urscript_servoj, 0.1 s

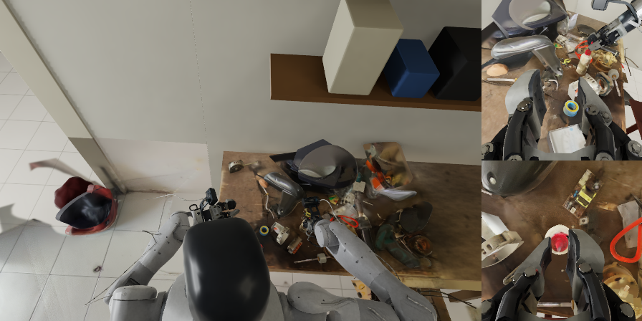R joints -47 12 29 -128 0 22 38, 383 -373 129, 57 6 -82, 14 -99 2, 15. L joints 78 -67 -56 -99 42 -35 -14, 410 -45 206, 30 -95 4, -93 -29 25, 35. Camera -89 -23 1294, 56 -3 -83, -2 -100 3
servoj([-0.8239, 0.2116, 0.5098, -2.2417, 0.0019, 0.3898, 0.6637]) # right
rq_move(225) # right
servoj([1.3594, -1.1772, -0.9787, -1.7324, 0.7303, -0.6168, -0.2421]) # left
rq_move(184) # left

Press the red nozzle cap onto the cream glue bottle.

servoj([-0.8238, 0.2137, 0.5068, -2.2422, 0.0015, 0.3885, 0.6561]) # right
rq_move(239) # right
rq_move(181) # left
